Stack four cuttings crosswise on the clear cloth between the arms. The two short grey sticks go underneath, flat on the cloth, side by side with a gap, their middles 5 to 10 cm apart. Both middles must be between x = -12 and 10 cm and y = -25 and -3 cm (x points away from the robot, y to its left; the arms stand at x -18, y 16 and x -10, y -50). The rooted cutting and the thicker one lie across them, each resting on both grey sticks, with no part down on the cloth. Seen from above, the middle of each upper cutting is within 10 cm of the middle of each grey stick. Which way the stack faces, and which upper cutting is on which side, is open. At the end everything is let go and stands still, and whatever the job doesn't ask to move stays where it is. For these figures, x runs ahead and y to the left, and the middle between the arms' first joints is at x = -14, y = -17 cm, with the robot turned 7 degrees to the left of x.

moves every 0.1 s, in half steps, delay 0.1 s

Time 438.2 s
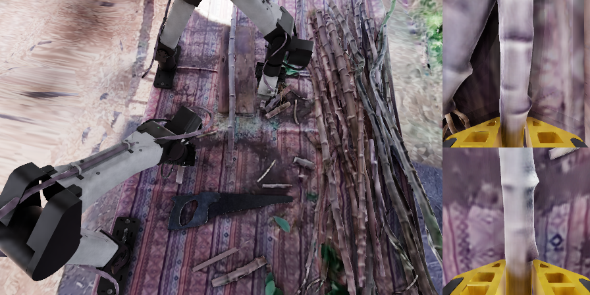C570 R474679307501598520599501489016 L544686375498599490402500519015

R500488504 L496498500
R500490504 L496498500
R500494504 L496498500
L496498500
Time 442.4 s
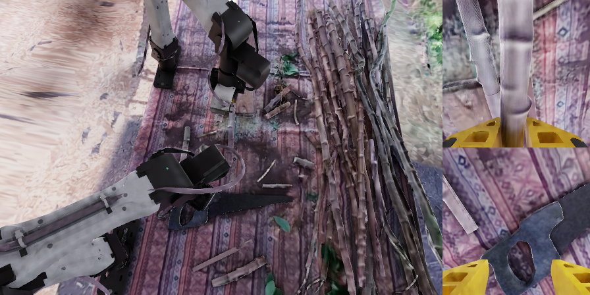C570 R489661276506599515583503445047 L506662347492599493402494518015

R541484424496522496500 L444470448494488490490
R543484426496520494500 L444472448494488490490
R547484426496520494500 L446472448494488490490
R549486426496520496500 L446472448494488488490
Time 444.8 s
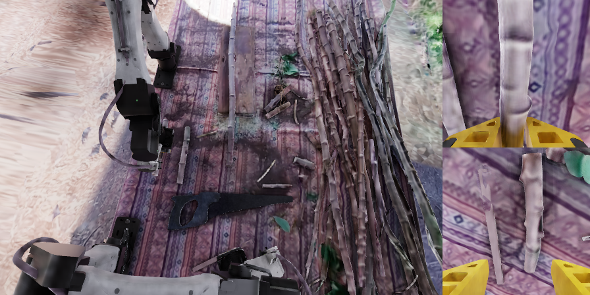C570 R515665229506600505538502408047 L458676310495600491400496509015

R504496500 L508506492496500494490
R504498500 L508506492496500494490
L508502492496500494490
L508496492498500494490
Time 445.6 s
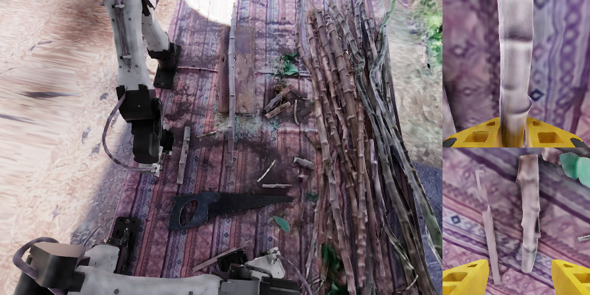C570 R516665228507600504539501408047 L458680310496600492400496508015

L508486490496500496490
L506486490
L504486490
L504486490
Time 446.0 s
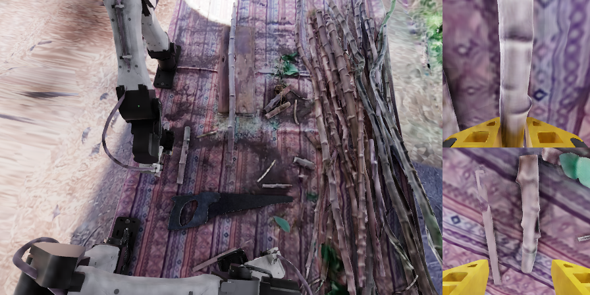C570 R516665228507600504539501408047 L459680310497600492400498508015

L502488492
L502492494
L502494498
L500494498
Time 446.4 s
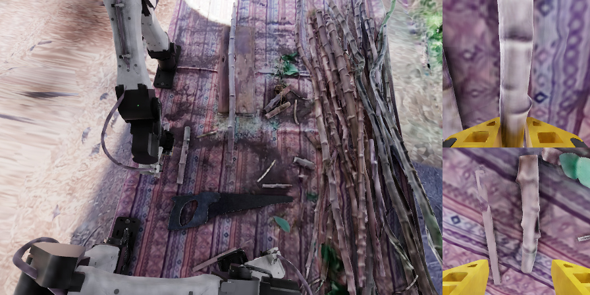C570 R516665228507600504539501408047 L459679309498600491400499508015

L500496500
hold
hold
R500512494 L498510498
R499524488 L496524498
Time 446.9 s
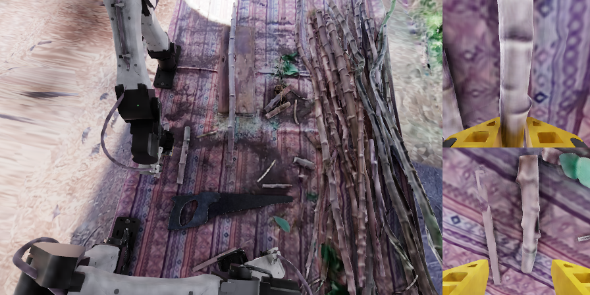C570 R516665228508600504539501408047 L459679309498600491400499508015

R499536482 L496536498
R493550480502498508500 L496546504
R488574489502496512500 L495552514506500500490
R484590499502496512500 L493554520510500502490
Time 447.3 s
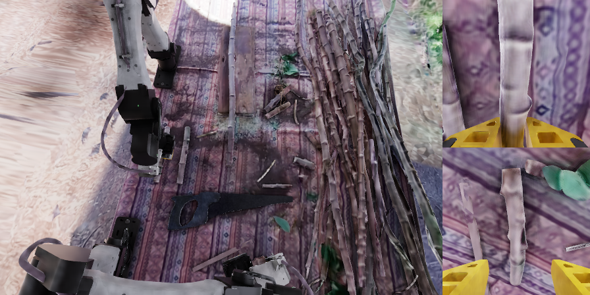C570 R520668225512599503538498407047 L459679306498599485400500509015

R478594507502496512500 L493548522512500501490
R476590507502498512500 L493542522512500501490
R480568507502498512500 L495538520510500502490
R482552507502498512500 L493538520510500502490
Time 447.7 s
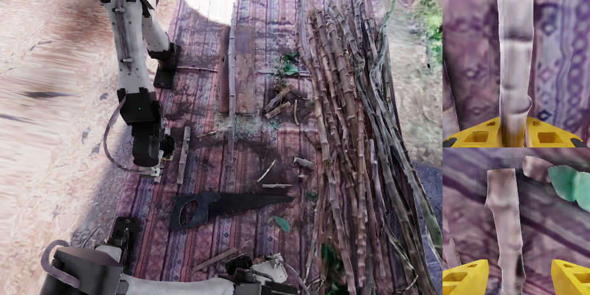C570 R521679224512599503539498408047 L459681306498599486400499509015

R482534507502498510500 L493538520510500500490
R480524505502500508500 L493538520510500502490
R480518505502500508500 L495530518508498500490
R480518505502500508500 L498516510
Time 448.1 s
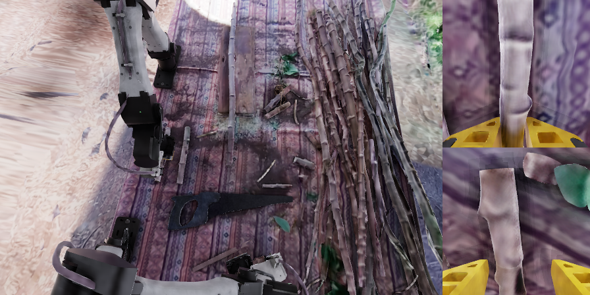C570 R521683224510599503539499408047 L458684308498599489400499509015

R480518505502500508500 L500504502500498500522
R480518505502500508500 L500500500500500500522
R480516505502500506500 L502500500500500500515
R486512505
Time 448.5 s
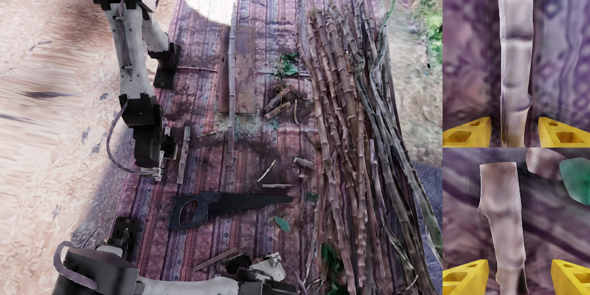C570 R521684224509600503539500408047 L458686309498599490400499508035

R494506502
hold
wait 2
R500508502 L500478500
R500516502 L500456500
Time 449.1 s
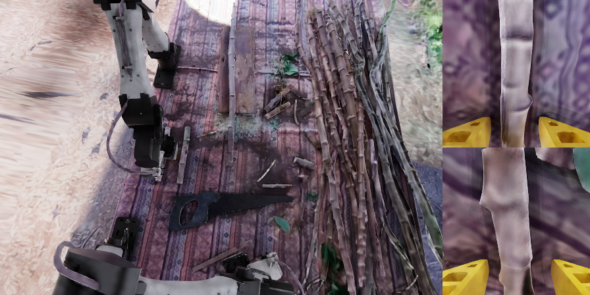C570 R519685225507600504539501408047 L458686309498599490400499508036

R498514502500500502460 L502428500498496500500
R496512502500500502460 L503400486492492498500
R492510502502500504481 L507380480486480499500
R492510498500500504489 L513376481482470497500
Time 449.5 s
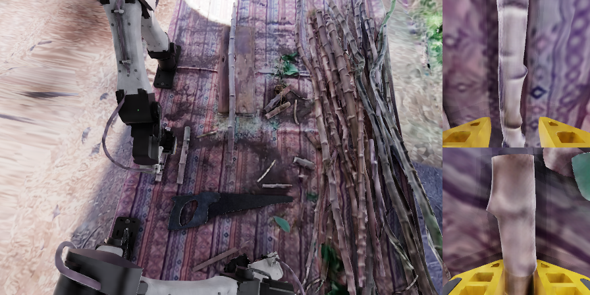C570 R520686225509599505539501408018 L458679312498600496400498506036

R492510498498500504489 L528390499484460497500
R492510498498500504489 L542404510488454497500
R492510498 L561422521488448499500
R492510498 L571432525488446497500
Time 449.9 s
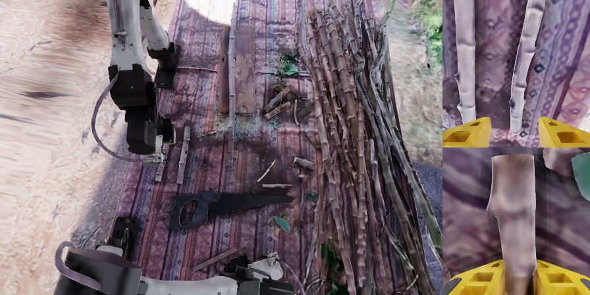C570 R520686225509599505539501408018 L460668314499600494400499492036

R492490498 L575444533490446496500
R492470496 L574458541492448496500
R494446496 L574470545494448498500
R502422494 L572478551496450498500
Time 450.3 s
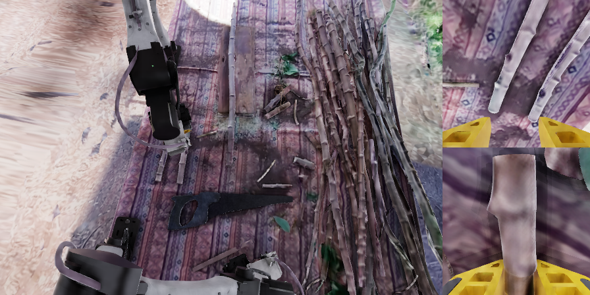C570 R518686225505600505539503408018 L473661319502600491408499461036

R516398493498502490490 L572482553498450498500
R526380491495504484490 L572484553498450498500
R516382505495508482490 L572484553498450498500
R503392518495512484490 L570482555498450498500
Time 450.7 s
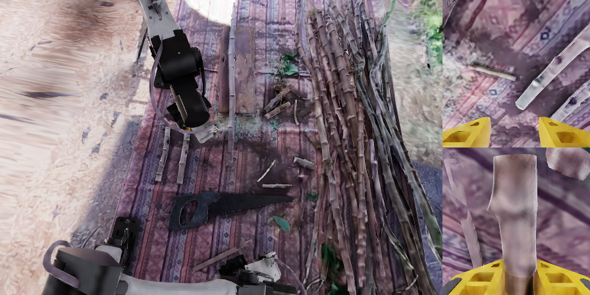C570 R515677226500600506539506408018 L484661326504600492419499441036

R488410537495514486490 L570482555498450498500
R482422551495514486490 L568482555498450498500
R473438561495516486490 L568484553498450498500
R459454562496518492490 L568482553498450498500
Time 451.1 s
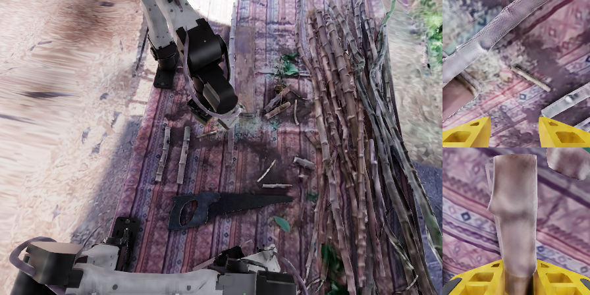C570 R512665232505600505534503406018 L498661334506600494441499419036

R449470564496520496490 L570482551500450496500
R449478562496522496490 L572482549500452496500
R449482562496522496490 L576482543498452496500
R451482562496524496490 L578484543498450496500
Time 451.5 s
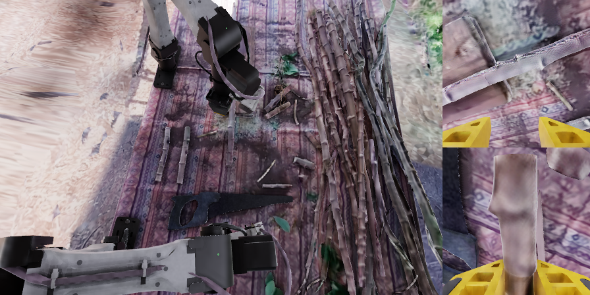C570 R506662242506600505530503405018 L507660342508600496461499408036

R450482560498524496490 L578486543500450498500
R450484560498524496490 L578486543500450498500
R450484558496524494490 L580486543500450496500
R450484560496524494490 L580484545500450496500
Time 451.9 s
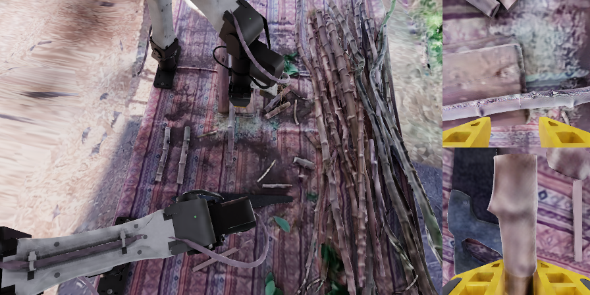C570 R497661256506600504524503403018 L521661350509600498490499401036

R450484558496526494490 L578484545500450496500
R452484556498526494490 L578486545500450496500
R452484556498526494490 L578490547500448496500
R452486556498526494490 L578490547500448496500
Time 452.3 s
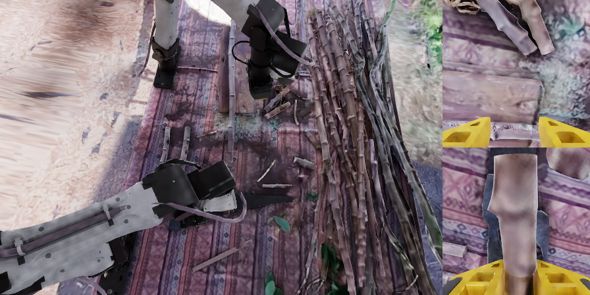C570 R489661268506600503517502402018 L533661357509600500516499401036

R452486556498526494490 L578492549502448498500
R454486556498526494490 L578494549502448498500
R456486558498526494490 L578498547500448496500
R461488562498526492490 L576498549500448496500
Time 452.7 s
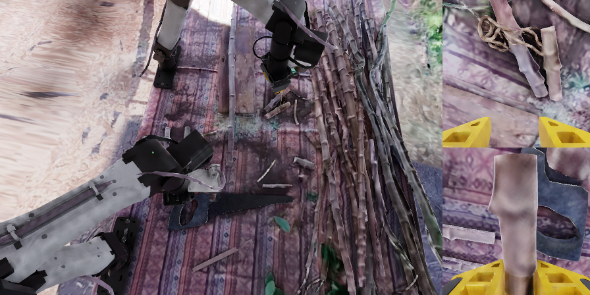C570 R479661278505600501511501401018 L545662364508600503541499409036

R467490565500526492490 L574500549502448496500
R469490567500526490490 L576502549502448496500
R473500567502526490490 L566502545502456498500
R475506565502526490490 L556500540502466498500
